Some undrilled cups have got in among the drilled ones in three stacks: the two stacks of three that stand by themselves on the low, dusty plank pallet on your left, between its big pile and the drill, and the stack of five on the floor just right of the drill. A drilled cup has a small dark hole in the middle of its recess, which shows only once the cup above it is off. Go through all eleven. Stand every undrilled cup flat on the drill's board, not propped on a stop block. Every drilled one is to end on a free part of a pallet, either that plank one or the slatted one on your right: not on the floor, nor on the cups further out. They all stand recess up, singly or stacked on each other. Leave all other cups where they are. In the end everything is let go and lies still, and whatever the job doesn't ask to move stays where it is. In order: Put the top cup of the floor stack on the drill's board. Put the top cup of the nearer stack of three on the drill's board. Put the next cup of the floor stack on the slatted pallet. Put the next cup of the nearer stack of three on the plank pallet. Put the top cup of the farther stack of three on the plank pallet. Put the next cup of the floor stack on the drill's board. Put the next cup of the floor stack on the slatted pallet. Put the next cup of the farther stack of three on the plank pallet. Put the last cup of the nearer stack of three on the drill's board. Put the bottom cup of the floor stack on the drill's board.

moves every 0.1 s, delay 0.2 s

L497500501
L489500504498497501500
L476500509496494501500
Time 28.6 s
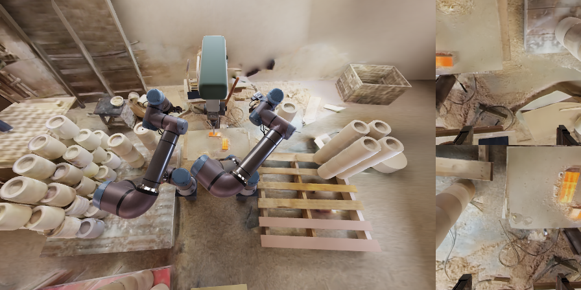C559 R574703435499588547400501497087 L428701434499587550400498500088

L459501515493490502500
L440503519490485502500
L419506522488482502500
L399511521485478501500
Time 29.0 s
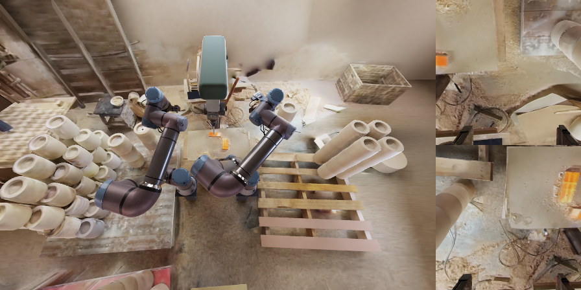C559 R574703435499588547400501497087 L422702437495589546400497495088

L379516517484476499500
L401515511487480499500
L387520503486479497500
L374527493486477496500
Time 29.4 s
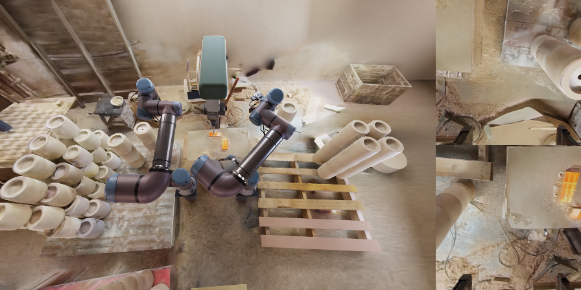C559 R574703435499588547400501497087 L398704442487593533403494477088

L397523492489482496500
L381530480488480494500
L369537467488478492500
L394531470490482494500
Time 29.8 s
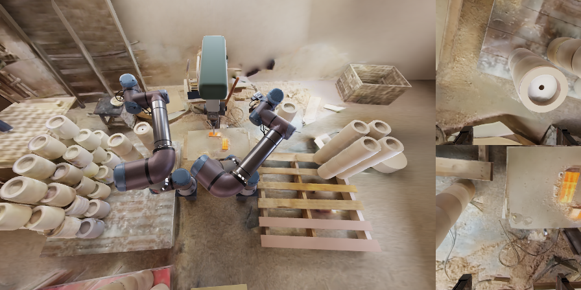C559 R574703435499588547400501497087 L368711441485597519408494460088

L382538456490480492500
L378544442491480491500
L403536451493484492500
L400540440494483491500
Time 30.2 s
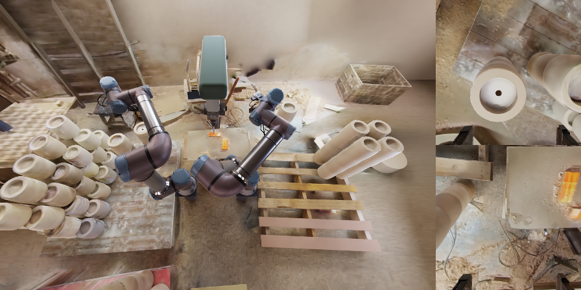C559 R574703435499588547400501497087 L343718434488599510415495448088

L405542433494484491500
L408543429495484491500
L419540431496485492500
L439532444497488493500
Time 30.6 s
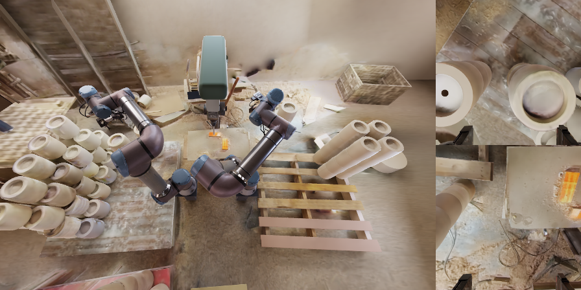C559 R574703435499588547400501497087 L319728419495600503423498437088

L460521461498492496500
L477513477499496497500
L488506488
L494503494
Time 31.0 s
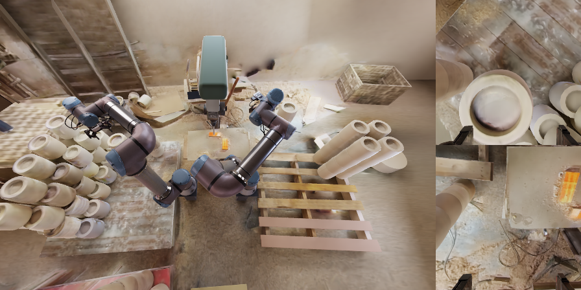C559 R574703435499588547400501497087 L305735407499600500429500430088

L497501497
hold
hold
hold
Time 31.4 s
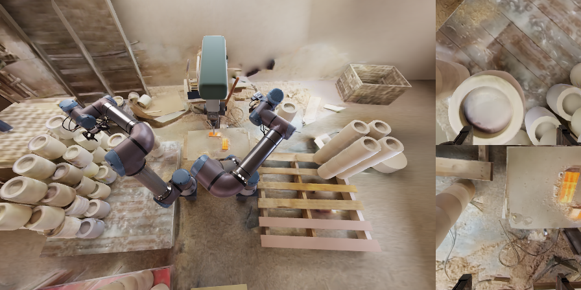C559 R574703435499588547400501497087 L303736405500600500429500429088

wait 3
R505498502499502501500
R518492507496506502500
R539485514492512505500
R564478523488520507500
R589475532484527509500
R612476539480534510500
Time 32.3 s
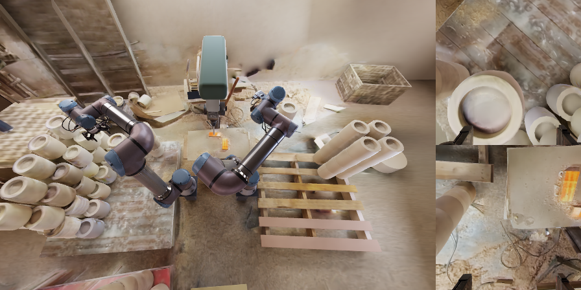C559 R579701437500590544400498503087 L303736405500600500429500429088

R630483543477538511500
R605490534482531508500
R612499533481532508500
R615508531480532507500
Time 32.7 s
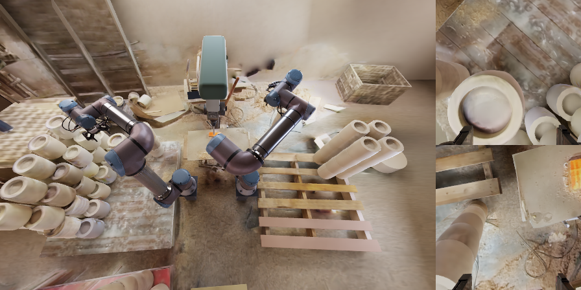C559 R608695447502596526406492534087 L303736405500600500429500429088

R622517530479533506500
R596516523484526505500
R590521519485524504500
R577522515487520503500
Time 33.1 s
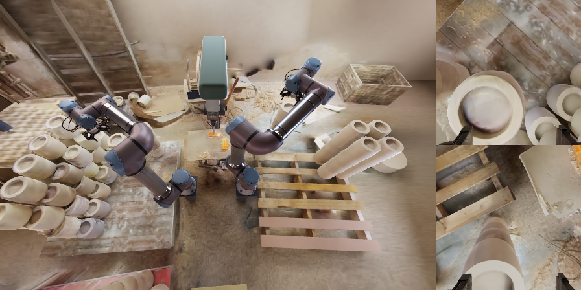C559 R632697453501599512417494555087 L303736405500600500429500429088

R562520511489516502500
R544515507492512501500
R527510504495507500500
R515505502497504500500
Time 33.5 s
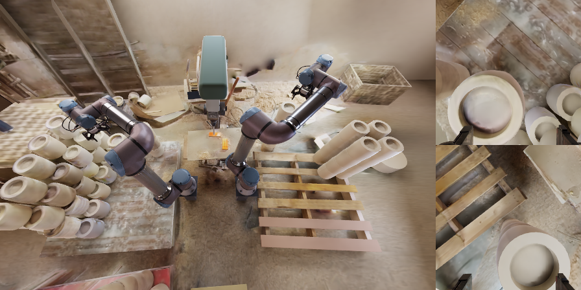C559 R649701456500600502427498568087 L303736405500600500429500429088

R508503501
R504501500
R502501500
hold
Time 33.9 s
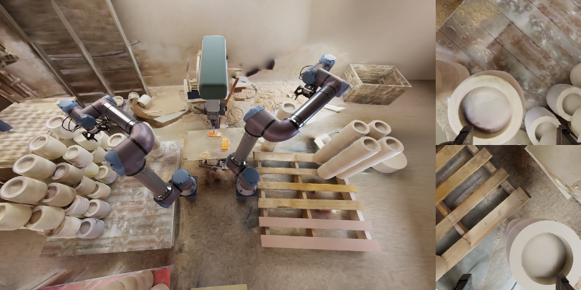C559 R653703457500600500429500570087 L303736405500600500429500429088

hold
hold
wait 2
R498505500501500500460 L500503500500500500460
R496510500501500500460 L499506499500500500460
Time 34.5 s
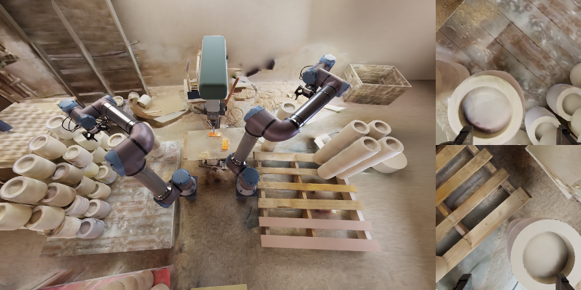C559 R653703456500600499429500571087 L303736405500600500429500429088

R495515499501500500460 L499509498500500500460
R493517499 L498512497
R493519499500500500473 L498513497500500500466
R494521499500500500487 L498514497500500500482
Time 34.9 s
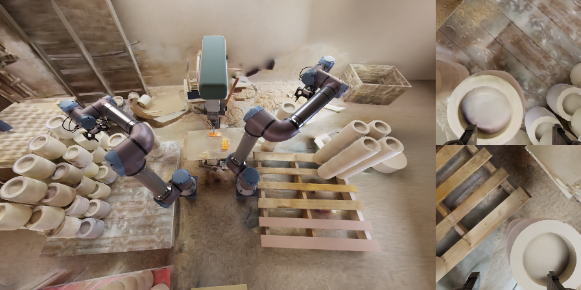C559 R652706456500600500429500571053 L303737405500600500429500429057

R494521500 L498515497
R495522500 L498515497
R496522500 L498515497
R497522500 L498515497
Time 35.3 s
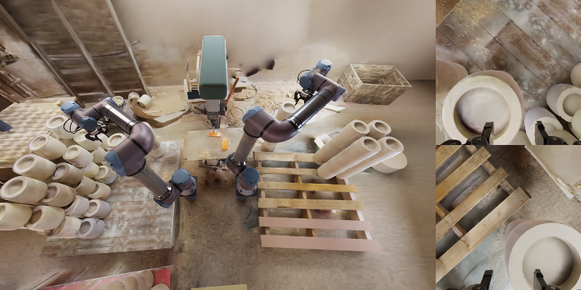C559 R651712456499600500429500571046 L303740405500600500429500429046

R498522500 L498515498
R498522500 L499515498
R498519500 L499516498
R499517500 L499516498
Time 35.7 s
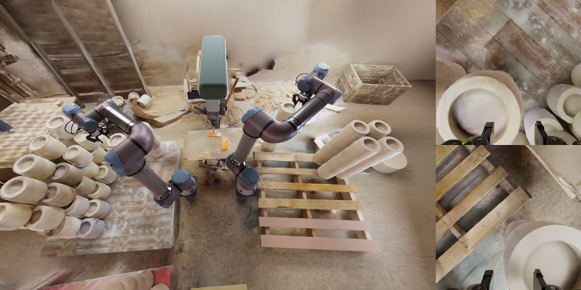C559 R651716456499600500429500571045 L302743404500600500429500429046

R499514500 L499516498
R499511500 L499516498
R499509500 L499515499
R499507500 L499515499
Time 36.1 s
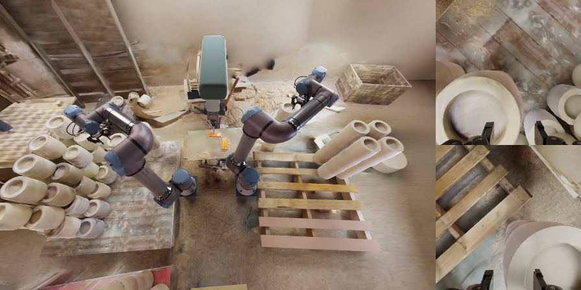C559 R651721456499600500429500571045 L302746404500600500429500429046

R499505500500500500460 L500515499
R499503500500500500460 L500516499
R499501500500500500460 L500516499
L500516500
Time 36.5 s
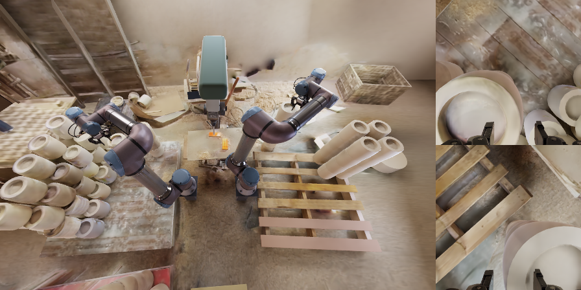C559 R651722456499600500429500571045 L302749404500600500429500429046

R499499500500500500469 L500515500
R499499500500500500475 L500515500
R499497500500500500475 L500514500
R499495500500500500475 L500513500
